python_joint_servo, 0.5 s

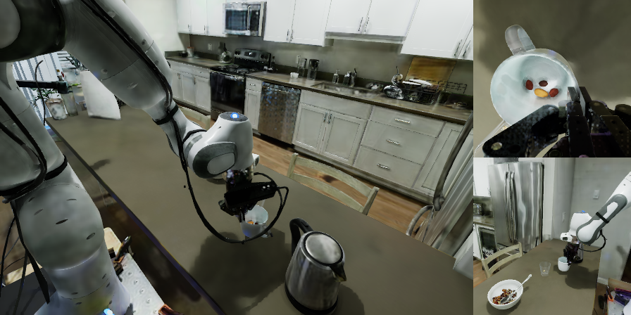R joints -2 -10 -13 -157 -4 154 -74, 407 -102 107, 10 -3 -99, -89 44 -11, 6. Camera -9 -469 641, 63 60 -49, 70 -71 3
arm.servo_j([-0.033, -0.183, -0.224, -2.748, -0.076, 2.689, -1.291])
arm.gripper.move(0.006)

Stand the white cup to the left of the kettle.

arm.servo_j([-0.029, -0.085, -0.243, -2.766, -0.061, 2.807, -1.336])
arm.gripper.move(0.000)
